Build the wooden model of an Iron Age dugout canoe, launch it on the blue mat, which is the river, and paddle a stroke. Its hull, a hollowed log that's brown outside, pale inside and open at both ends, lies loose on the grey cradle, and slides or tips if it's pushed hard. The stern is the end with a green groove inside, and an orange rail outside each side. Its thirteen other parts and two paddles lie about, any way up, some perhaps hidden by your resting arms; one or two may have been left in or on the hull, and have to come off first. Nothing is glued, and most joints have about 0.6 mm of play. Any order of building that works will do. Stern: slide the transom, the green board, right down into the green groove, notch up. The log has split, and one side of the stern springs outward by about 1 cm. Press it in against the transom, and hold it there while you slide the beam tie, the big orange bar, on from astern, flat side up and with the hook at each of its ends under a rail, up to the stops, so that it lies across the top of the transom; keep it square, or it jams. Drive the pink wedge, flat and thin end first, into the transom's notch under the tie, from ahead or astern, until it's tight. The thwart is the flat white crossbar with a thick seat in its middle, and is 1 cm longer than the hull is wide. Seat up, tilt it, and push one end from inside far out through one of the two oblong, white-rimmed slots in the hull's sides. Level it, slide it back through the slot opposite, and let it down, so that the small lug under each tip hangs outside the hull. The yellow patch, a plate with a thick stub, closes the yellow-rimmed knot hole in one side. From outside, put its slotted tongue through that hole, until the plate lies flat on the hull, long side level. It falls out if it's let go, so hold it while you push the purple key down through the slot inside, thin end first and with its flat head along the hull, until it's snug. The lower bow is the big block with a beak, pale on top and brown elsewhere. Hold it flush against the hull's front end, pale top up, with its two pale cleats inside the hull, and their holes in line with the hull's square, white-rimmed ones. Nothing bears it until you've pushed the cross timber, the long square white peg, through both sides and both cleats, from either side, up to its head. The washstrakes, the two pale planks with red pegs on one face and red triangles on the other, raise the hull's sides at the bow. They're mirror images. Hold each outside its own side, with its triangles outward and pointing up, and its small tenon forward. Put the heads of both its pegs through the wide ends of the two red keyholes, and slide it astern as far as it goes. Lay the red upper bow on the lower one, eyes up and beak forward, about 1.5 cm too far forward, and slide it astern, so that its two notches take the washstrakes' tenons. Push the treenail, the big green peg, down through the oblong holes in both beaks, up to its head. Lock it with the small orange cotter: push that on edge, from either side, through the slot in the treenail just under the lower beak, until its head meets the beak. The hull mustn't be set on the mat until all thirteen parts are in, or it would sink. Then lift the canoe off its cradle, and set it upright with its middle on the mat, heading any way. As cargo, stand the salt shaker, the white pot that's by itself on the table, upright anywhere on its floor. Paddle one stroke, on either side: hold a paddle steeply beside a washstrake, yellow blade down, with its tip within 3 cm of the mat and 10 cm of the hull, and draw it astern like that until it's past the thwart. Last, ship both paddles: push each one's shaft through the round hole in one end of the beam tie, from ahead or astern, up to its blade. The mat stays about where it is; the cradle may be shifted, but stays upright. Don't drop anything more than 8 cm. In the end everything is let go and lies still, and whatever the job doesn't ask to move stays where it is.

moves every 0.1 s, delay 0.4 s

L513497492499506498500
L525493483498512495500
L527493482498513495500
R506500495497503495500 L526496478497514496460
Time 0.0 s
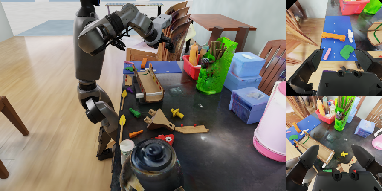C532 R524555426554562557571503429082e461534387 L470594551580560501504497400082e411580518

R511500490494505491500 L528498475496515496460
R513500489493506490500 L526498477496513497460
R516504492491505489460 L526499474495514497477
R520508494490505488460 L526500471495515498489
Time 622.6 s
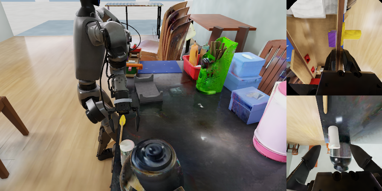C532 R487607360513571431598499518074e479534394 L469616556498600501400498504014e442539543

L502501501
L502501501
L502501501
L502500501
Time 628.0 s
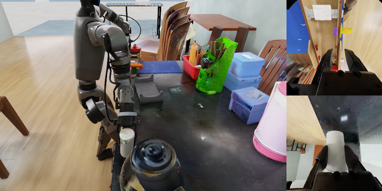C532 R489611348504571430600503509033e479537393 L470602556500600502400500502031e435532544

R524501529502478509490
R524501531502478508490
R524501534502478507490
R525499536502477507490
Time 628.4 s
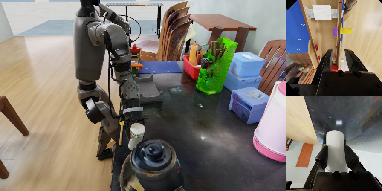C532 R496611355512574433594514532033e479536394 L470602556500600502400500502031e435532544

R526499539502477506490
R525498540502476506490
R524497541502476505490
R524495543502476504490
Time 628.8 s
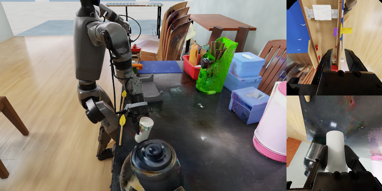C532 R503612364519577439581523554033e480534394 L470602556500600502400500502031e435532544

R524493543501476503490
R524492544501476503490
R522490544501475502490
R521488545501475502490
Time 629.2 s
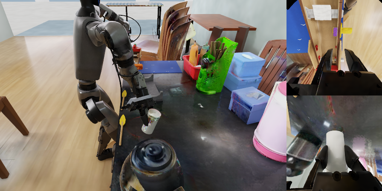C532 R509612376528579446562528573033e480533394 L470602556500600502400500502031e435532544

R520487545501475501490
R520486546501475501490
R518485545501475500490
R516484546501475500490
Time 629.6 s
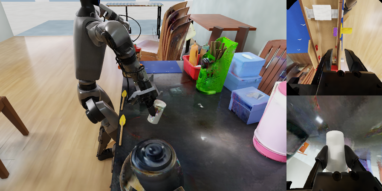C532 R515610389536581455539531587033e480533395 L470602556500600502400500502031e435532544

R514483546501474499490
R513482546501474499490
R512482546502474499490
R511482545502474498490
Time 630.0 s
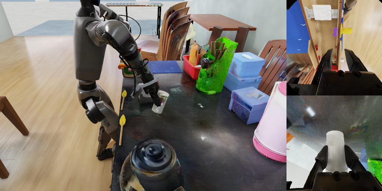C532 R520607402544583466514531594033e481532395 L470602556500600502400500502031e435532544

R508483546502474498490
R507483547502474498490
R505482548502474498490
R505482546502474497490
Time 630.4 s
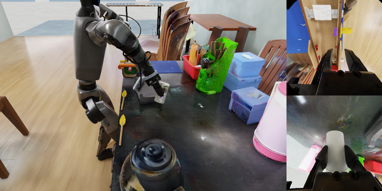C532 R522603414550584479488531594033e481531396 L470602556500600502400500502031e435532544

R503482546502474497490
R503482546502474497490
R502482546502474496490
R501482545502474496490
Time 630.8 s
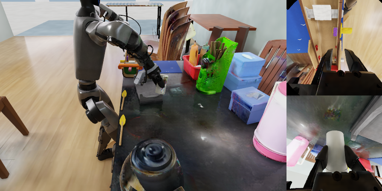C532 R523599427552585493462530588033e483532397 L470602556500600502400500502031e435532544

R501482541502476495490 L507493488497500497500
R502482537502479495490 L514487476493500495500
R502483534502482494490 L520481467490501493500
R502485526502487495490 L515487475492501495500
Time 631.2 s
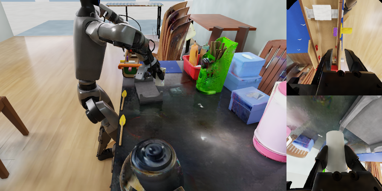C532 R522596440551585509440529574033e486534398 L470602556500600502400500502031e435532544

R502485526502487495490 L513486474492501495500
R502484529502486494490e510509508 L514484471491501494500
R501483535503483494490e512510511 L517479464489501493500
R504483526503488494490 L513485474491501495500
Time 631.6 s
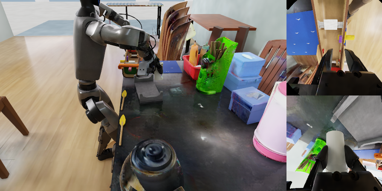C532 R521594449549585520425529560033e490536401 L475599549506600495400506503031e434531543

R505481526503488493490 L513485473491501496540
R502481530503487493490 L515483471490501496540
R500481537504483493490 L519479464488502495530
R501483527504488494490 L514485473491502497511
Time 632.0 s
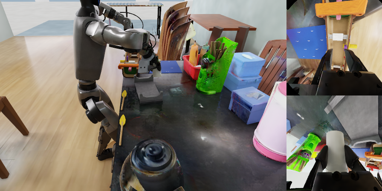C532 R519593456545585526417529548033e493538404 L479594540513598485401513503031e434529543

R501483527504488494490 L515484474491503497500
R499481531504487493490 L518481472491504497500
R497479539504484493490 L522476467489505496500e513502499
R499482528504489494490 L516482477492503497500e509503499
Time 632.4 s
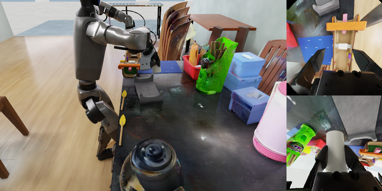C532 R518591464543584533412531536033e496540407 L484589530517595474402518502072e435529543

R497483528504489494490 L516481477491503496500
R495482532505487494490 L519477473491504495500
R492479541505484493490 L522475467488506495500
R496481530505489494490 L516480476492504496500
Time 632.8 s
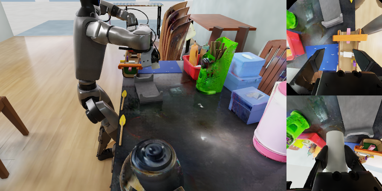C532 R516589472540583539409532524033e499541412 L489584521517591463402520505074e439528542

R500484518504494495490 L515480476491504496500
R503486509504497495490 L517478472489504495500
R502486509504497495490 L519476468488505495500
R502486510505498495490 L515480476490504495500
